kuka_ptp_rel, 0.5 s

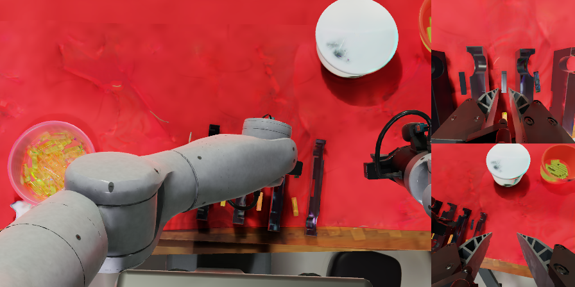R joints -93 -24 37 -105 78 22 -29, 261 -283 163, 33 5 -94, 15 -99 0, 43. L joints 62 -100 4 -31 -104 23 36, 250 -75 13, 5 -7 -100, -14 -99 6, 17. Camera 98 14 1086, 19 1 -98, 4 -100 0

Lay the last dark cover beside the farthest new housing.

R: GRIP(44.4)
L: PTP_REL {A1 -0.63, A2 4.32, A3 -1.33, A4 -9.30, A5 -1.31, A6 -0.22, A7 5.40}
L: GRIP(17.7)
